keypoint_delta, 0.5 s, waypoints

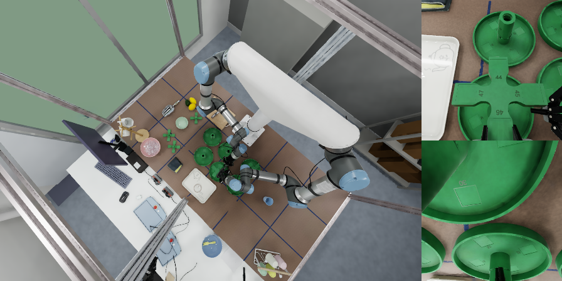R 141 1421 3, -44 77 -46, 76 5 -65, 0. L 106 1315 -84, -24 95 19, 61 -1 80, 33. Camera 1503, 0 98 17, 100 0 0

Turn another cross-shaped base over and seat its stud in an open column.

R511552465493506522482504523 L504518492500506464536505518
